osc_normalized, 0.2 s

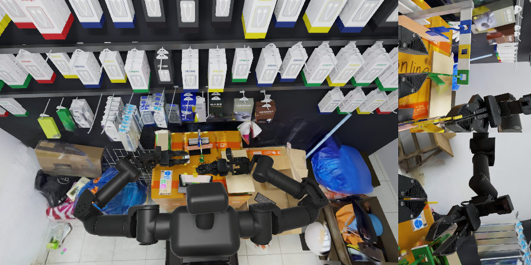R 295 22 187, -1 97 -24, 95 -6 -31, 3. L 379 87 148, 17 -95 -26, -98 -18 0, 30. Camera -81 25 1275, 48 -1 -88, -1 -100 0

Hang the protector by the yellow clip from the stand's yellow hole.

[0.000, 0.000, 0.020, 0.000, 0.000, 0.000, 1.00, 0.000, 0.000, 0.000, 0.000, 0.000, 0.000, 0.42]
